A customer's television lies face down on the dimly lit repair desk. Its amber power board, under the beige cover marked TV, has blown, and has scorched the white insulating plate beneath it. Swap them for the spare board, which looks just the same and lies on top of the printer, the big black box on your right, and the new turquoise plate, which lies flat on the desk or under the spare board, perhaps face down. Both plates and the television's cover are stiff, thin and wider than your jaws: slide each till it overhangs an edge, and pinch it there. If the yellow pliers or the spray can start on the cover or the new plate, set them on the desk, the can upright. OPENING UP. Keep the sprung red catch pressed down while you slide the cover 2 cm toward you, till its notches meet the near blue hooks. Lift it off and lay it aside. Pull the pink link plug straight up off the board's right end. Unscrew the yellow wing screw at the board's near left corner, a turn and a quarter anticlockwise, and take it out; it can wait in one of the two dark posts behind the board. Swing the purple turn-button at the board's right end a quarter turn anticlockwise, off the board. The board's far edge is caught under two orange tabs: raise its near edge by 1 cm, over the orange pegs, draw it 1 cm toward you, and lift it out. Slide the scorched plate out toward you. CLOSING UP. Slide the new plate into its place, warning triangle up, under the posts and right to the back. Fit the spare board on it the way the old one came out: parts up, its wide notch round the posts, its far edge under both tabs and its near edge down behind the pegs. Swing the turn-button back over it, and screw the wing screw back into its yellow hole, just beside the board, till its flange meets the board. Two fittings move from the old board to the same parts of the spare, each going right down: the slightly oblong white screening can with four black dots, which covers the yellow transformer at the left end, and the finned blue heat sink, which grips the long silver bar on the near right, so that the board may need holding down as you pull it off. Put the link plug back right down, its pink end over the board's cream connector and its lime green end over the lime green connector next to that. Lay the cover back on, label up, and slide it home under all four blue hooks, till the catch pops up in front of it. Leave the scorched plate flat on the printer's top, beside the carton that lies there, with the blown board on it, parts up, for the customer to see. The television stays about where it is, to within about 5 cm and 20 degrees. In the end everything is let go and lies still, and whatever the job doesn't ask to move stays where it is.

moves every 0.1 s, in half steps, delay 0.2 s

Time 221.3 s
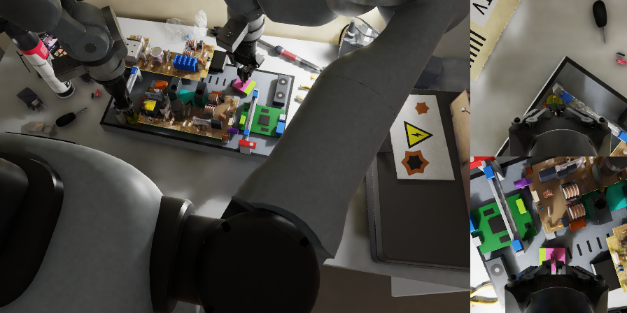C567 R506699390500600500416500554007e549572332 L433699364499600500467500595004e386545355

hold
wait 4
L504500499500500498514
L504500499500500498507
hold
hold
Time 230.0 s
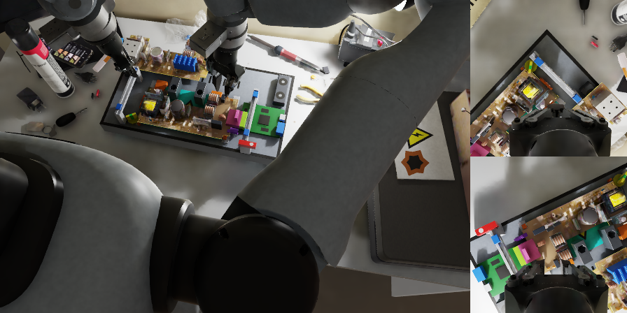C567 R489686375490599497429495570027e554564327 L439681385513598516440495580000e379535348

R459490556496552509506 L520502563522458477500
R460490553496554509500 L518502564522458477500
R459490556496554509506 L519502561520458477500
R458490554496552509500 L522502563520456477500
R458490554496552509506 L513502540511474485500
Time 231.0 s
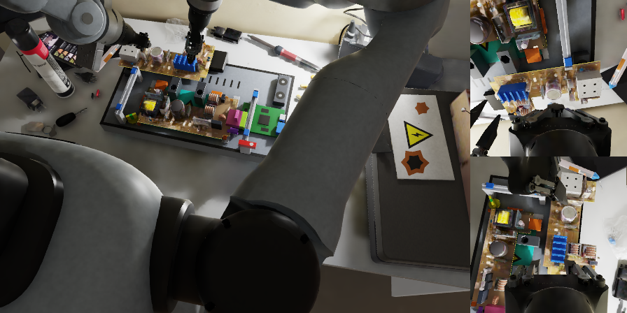C567 R469681400474596505519500598042e547576334 L445682406521585548408501540000e375547354

R505500505
R503500503
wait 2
R497518505 L503512505
R493534508500502500500 L506522511
R490534502e474496514 L506522509
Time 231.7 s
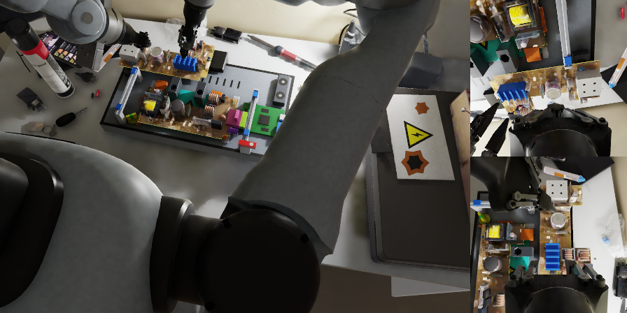C567 R467681402473596507522499598042e545576336 L445683407521585549408500539000e375548355

R494528499e472484512 L506520511
R499520504 L506520511
R501522504 L506520509
R496518501 L504514507
R498516498e479486508 L503506503
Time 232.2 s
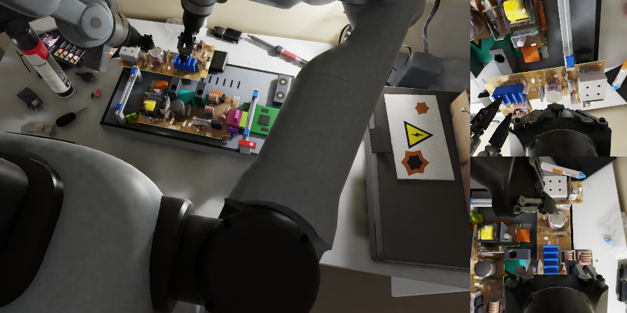C567 R466688403473596507523500597042e541576338 L446688410521585549408500539000e377551357

R498514500e477480507
R504512501
R502512502
R498512498
R498510498e489494504
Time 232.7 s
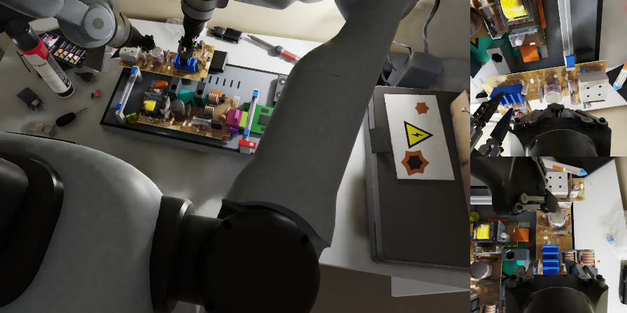C567 R466691403473596507523500597042e538574339 L447689410521585549408500539000e378552357

R498506498e489492504
hold
hold
hold
hold
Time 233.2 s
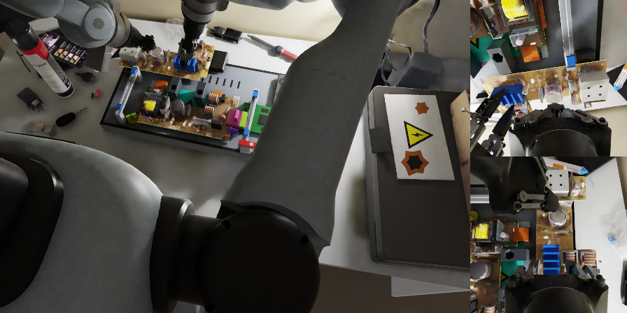C567 R466692403473596506523500597042e537574339 L447689410521585549408500539000e378552357

R500500500500500500460
R500500500500500500460
R500500500500500500468
R500500500500500500473
R500500500500500500473
R500500500500500500473
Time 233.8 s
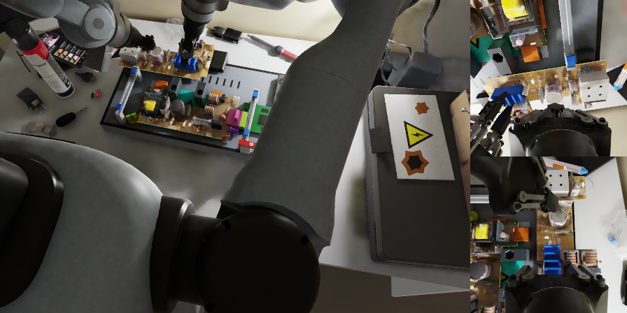C567 R466692403473596506523500597028e537574339 L447689410521585548408500539000e378552357

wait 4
L500506500
L500510500
L500508500
L500508500
L498510502
L498508500
L498506502
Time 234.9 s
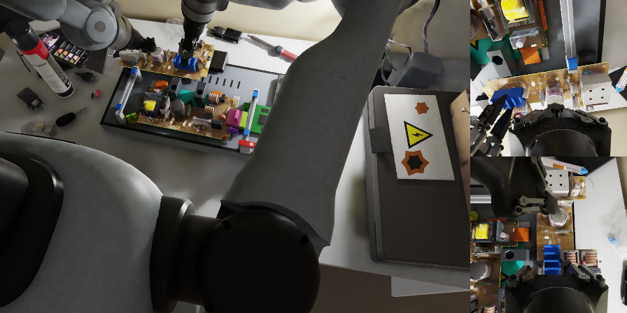C567 R466692403473596506523500597028e537574339 L447691410521585548408501540000e379554358

L498510500
L496510499
L500500500
L500500500500500500500
L500498500
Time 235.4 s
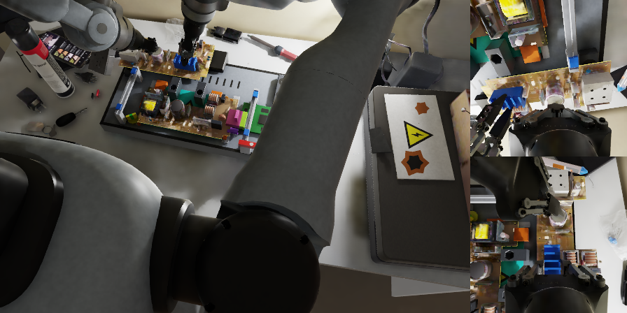C567 R466692403473596506523500597028e537574339 L448691411522584549408501540000e379554359

hold
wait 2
R500490500
R500480500
R500472500
R498470500
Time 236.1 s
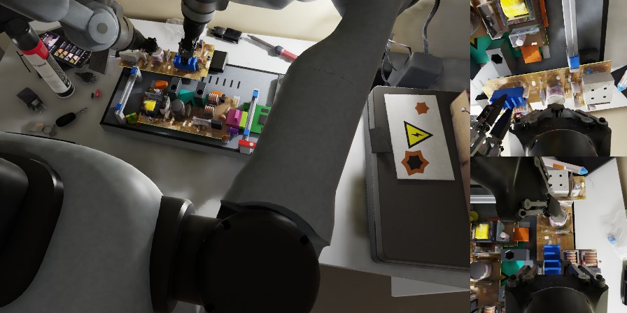C567 R466691403474596506523500597028e536572339 L448691411522584549408501540000e379554358

R498468500e491466498
R498470500e489464496
R504484501
R502496500
hold
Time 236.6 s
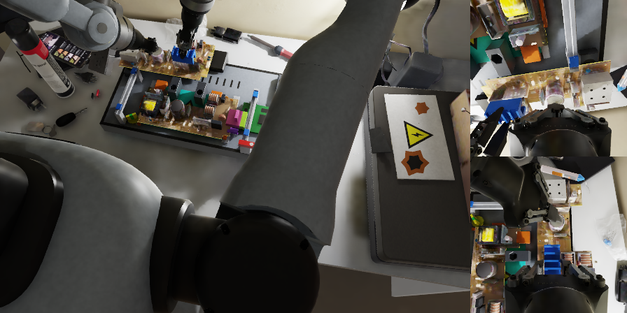C567 R466685403473596507523500597028e536567338 L448691411522584549408501540000e379554358

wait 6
R498494472 L496482501498500500514
R499486445 L494462501498498500506
R510486424 L463456508483490506527
R524492419e538456467 L430468509466482511522
R533498415e535450464 L413464531464476512540
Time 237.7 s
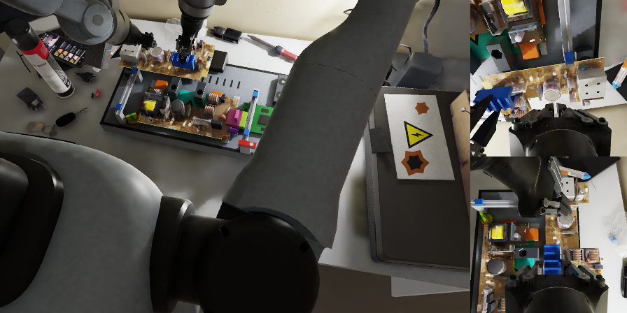C567 R467683392473596507523500597028e542562334 L442686409516590540406501535017e376550356

R541498414 L411464533464476512534
R541498414 L445476528479486508523
R537498412e530456459 L483486524497494503509
R537498412e518450461 L501498504
R541498416
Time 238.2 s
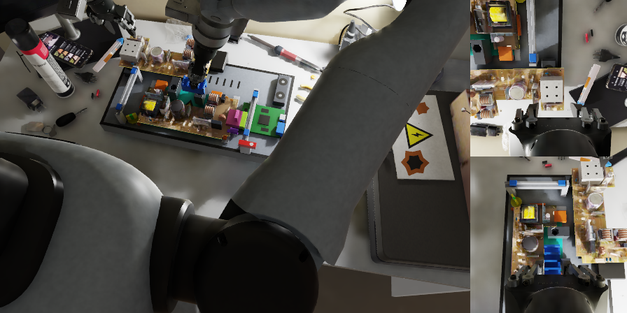C567 R475683374473596506523500597028e550555326 L428681414506597523403501522056e373545353

R531508434
R519516453e502484489
R508526478e481488508
R507534492
R502522500
